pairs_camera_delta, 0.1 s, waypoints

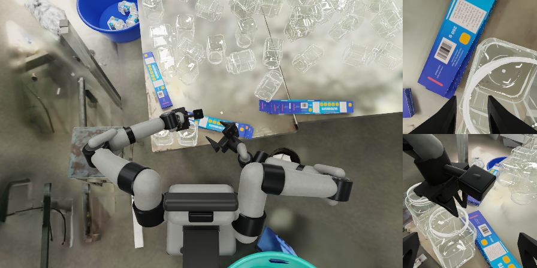R 59 -15 1110, -72 -53 45, 66 -71 23, 89. L -78 -60 1247, 22 8 97, 21 97 -13, 27. Camera 1320, 0 -31 -95

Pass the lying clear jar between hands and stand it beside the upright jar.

R: position x=+0 y=+0 z=+0 rotation rx=+0.2 ry=+0.1 rz=+0.0 grip=+1 | L: position x=-5 y=-11 z=-35 rotation rx=-0.4 ry=-0.4 rz=-0.7 grip=+4
